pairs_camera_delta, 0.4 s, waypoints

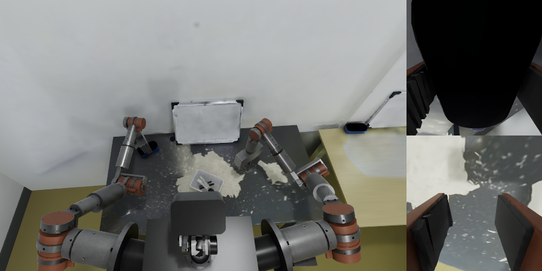R 226 154 1270, 0 56 83, 81 -49 34, 35. L -336 72 1420, 15 49 86, -52 -71 49, 61. Camera 1270, 0 -56 -83

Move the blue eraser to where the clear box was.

R: rotation rx=+0.0 ry=-0.1 rz=+0.0 | L: position x=+99 y=-9 z=-47 rotation rx=+0.0 ry=+10.2 rz=+14.8 grip=-12
